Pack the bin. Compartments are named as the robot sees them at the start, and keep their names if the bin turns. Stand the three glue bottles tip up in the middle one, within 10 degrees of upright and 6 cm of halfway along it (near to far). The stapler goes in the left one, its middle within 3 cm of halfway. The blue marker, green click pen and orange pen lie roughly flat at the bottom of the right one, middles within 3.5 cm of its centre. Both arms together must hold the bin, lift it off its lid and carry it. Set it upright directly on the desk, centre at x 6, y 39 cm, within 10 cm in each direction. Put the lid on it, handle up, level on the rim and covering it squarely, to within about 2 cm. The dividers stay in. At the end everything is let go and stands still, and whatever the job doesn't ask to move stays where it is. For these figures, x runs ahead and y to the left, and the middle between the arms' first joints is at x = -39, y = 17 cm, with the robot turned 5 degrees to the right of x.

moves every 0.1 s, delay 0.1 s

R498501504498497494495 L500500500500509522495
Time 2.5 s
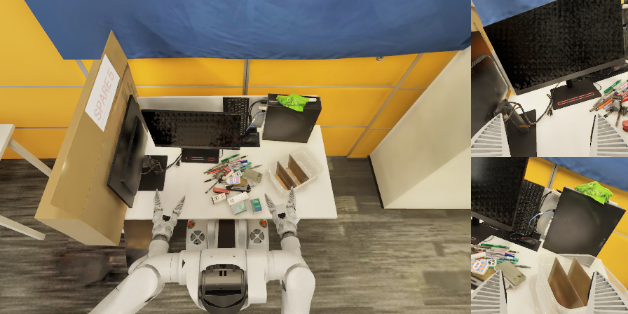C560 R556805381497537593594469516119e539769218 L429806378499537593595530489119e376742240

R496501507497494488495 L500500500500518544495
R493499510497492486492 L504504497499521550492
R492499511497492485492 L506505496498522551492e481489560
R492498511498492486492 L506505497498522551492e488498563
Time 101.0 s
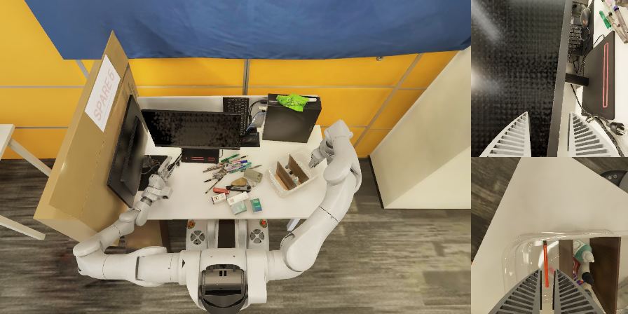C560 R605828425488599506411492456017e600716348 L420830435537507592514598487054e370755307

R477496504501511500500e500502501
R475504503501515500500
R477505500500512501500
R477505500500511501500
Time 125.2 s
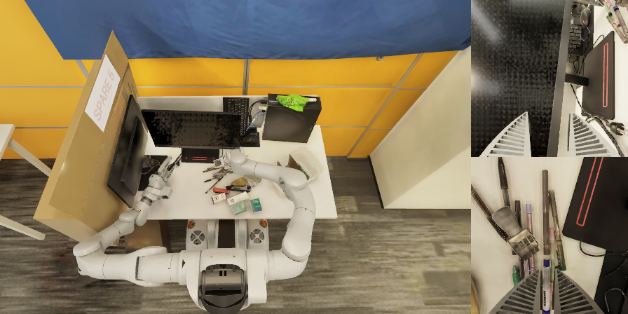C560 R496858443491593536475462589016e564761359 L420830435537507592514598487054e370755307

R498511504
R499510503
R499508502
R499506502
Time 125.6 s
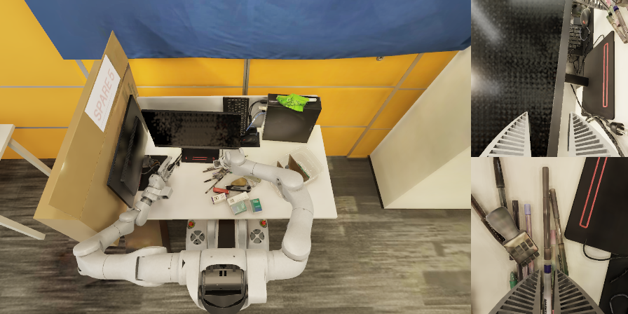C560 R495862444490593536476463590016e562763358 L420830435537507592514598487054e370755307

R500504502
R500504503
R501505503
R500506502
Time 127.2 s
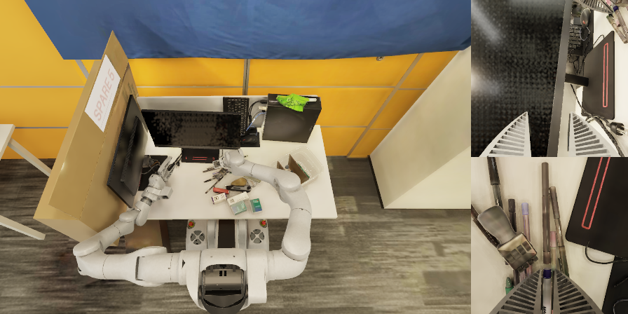C560 R494865446490593536475462589013e560765358 L420830435537507592514598487054e370755307

R501501500499500500495
hold
R501501498
R501500498
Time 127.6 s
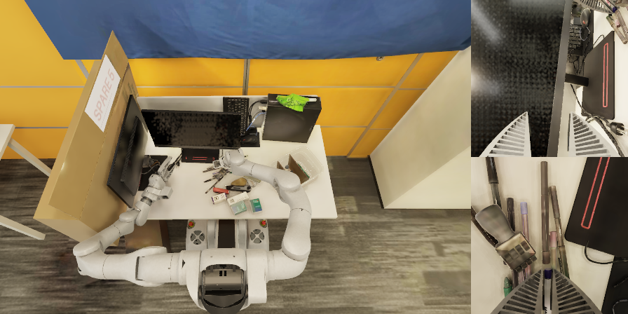C560 R494865446490593536475462589010e560765358 L420830435537507592514598487054e370755307

R501500498
R501501498
R501501498
R501500498
R501501498
R501501498
R501500498
R501500498
R503479491
R505457485
R512445487500497499500
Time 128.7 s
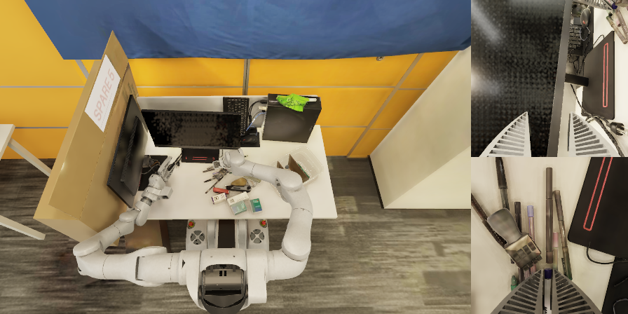C560 R494861443490593535474463589009e563762358 L420830435537507592514598487054e370755307

R517443488500494497500
R524453490500489495500
R527461494500485494500e534471497
R528467496500483494500e532475494
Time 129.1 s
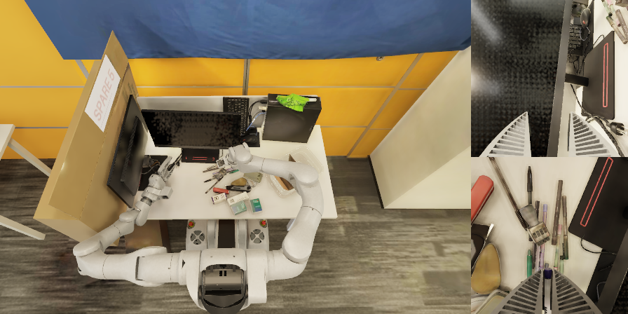C560 R501843436491594533461466586009e575750360 L420830435537507592514598487054e370755307

R527472495499482495500
R527473495499482495500
R528473496500483495500
R529474495500483495500
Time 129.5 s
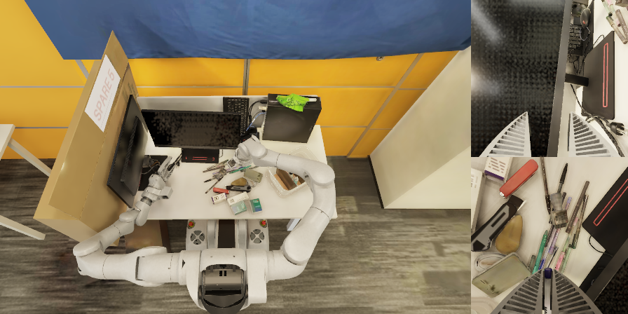C560 R512834433490595528438472573009e586741357 L420830435537507592514598487054e370755307

R529475495499483495500
R531477495499482495500e519476489
R534478496500482495500e518477489
R520481502501490498500
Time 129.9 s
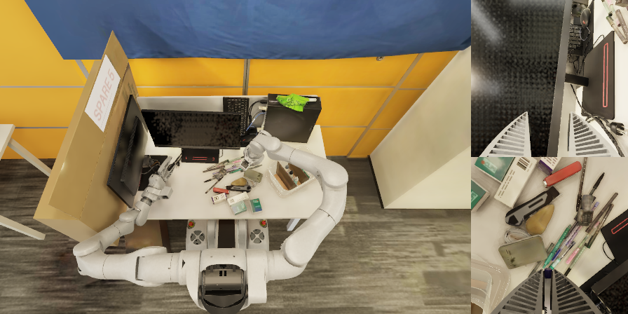C560 R524827429491597523419479554009e594733353 L420830435537507592514598487054e370755307

R521486502500491498500
R530488497499486497500
R525489499500490497500
R525491500500491498500
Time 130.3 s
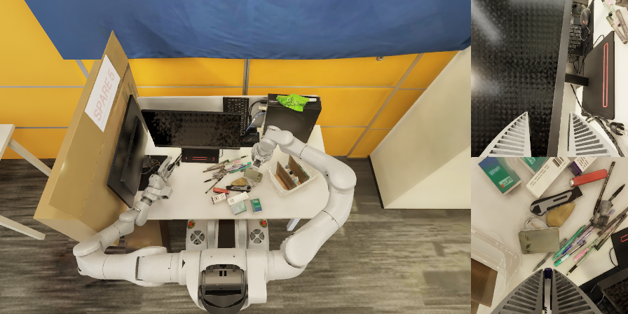C560 R534822428490597521410483540009e599730350 L420830435537507592514598487054e370755307

R532492498499487497500e508489493
R530493499500489498500e506488494
R528491502501490498500
R533494501500489498500
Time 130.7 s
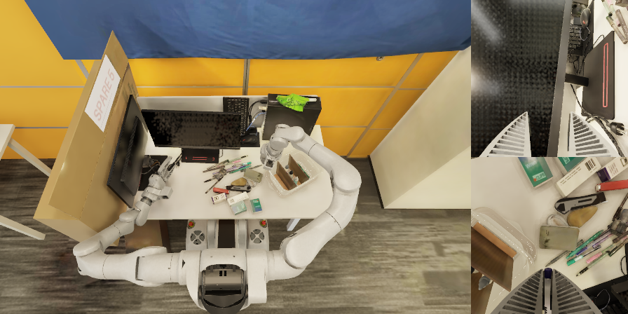C560 R545821427491598518404486525009e602727347 L420830435537507592514598487054e370755307

R535496500499488498500
R535497499499488498500
R535498499499488498500
R534497499500489499500
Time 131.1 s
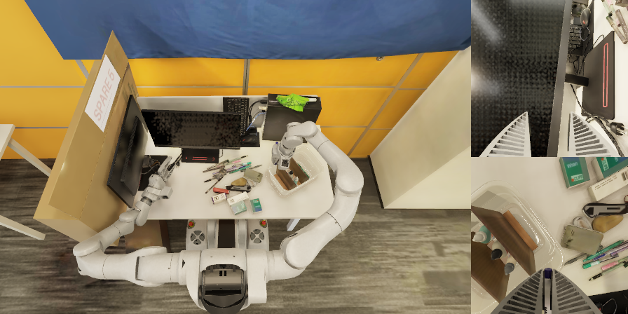C560 R560821426492599515401490508009e603727346 L420830435537507592514598487054e370755307

R533499498499489499500
R534500497498488499500
R533500496498488499500
R532502494498488499500
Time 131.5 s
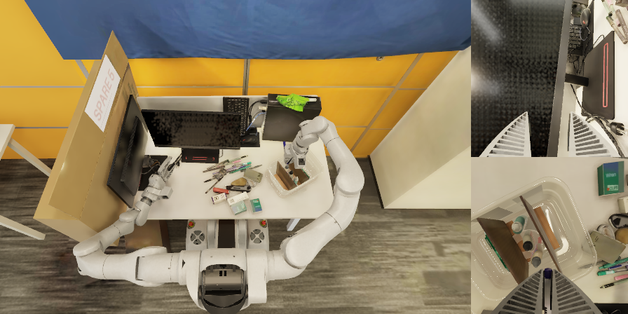C560 R575821427492599513401493490009e602728347 L420830435537507592514598487054e370755307

R532503494498488500500
R531498497499488500500
R535494499500487499500
R536496498499486499500e506483493
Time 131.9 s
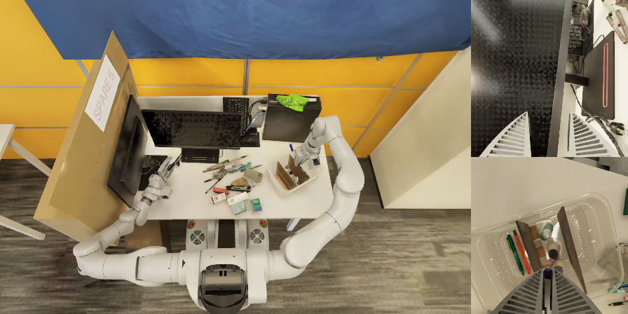C560 R588823424492599509404494474009e602727347 L420830435537507592514598487054e370755307

R532495502500487500500e505481494
R518488510502491501500
R512489510503493501500
R514495505502493500500
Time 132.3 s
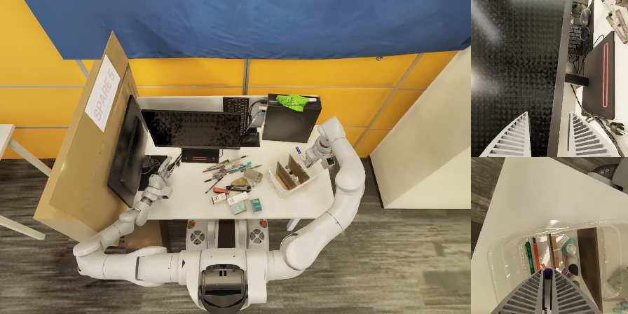C560 R600823423491599505408494460009e603723345 L420830435537507592514598487054e370755307

R514495504501494500500
R511495504501496500500
R509496505501496500500
R507497504501497500500e499492501
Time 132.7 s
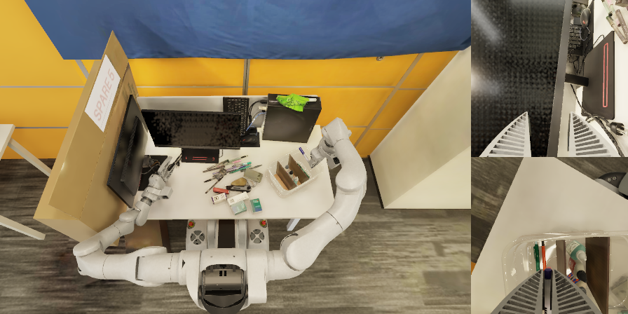C560 R606823423491600504411494454009e604722344 L420830435537507592514598487054e370755307

R505497504501497500500e499491500
R501492509502497501500
R501494506
R505497504501498500500
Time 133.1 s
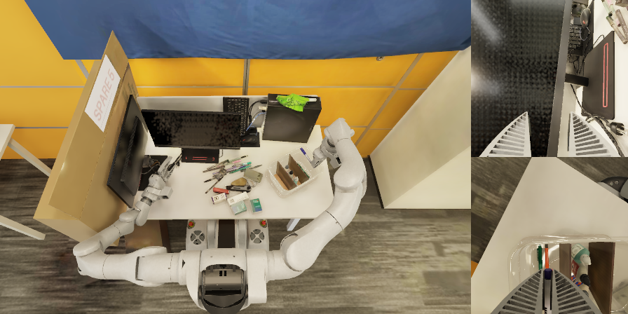C560 R609823423491600504413494451009e604720344 L420830435537507592514598487054e370755307

R505497503501497500500
R502498503
R500497503
R499497503
